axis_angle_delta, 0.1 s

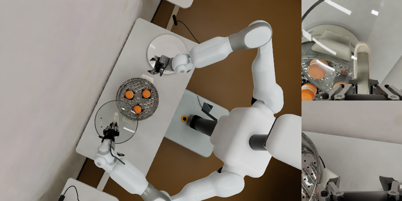R 635 -166 276, 55 13 -82, 22 -97 0, 72. L 661 263 312, 20 -45 -87, 91 41 0, 20. Camera 511 78 1466, 1 -4 -100, -89 -45 1

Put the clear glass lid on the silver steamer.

right position: 0.2 -0.8 0.0; rotation: -0.05 -0.34 -0.94 1.1; gripper: 7.3
left position: -0.8 -4.2 0.7; rotation: -0.14 -0.10 -0.98 4.6; gripper: 0.0
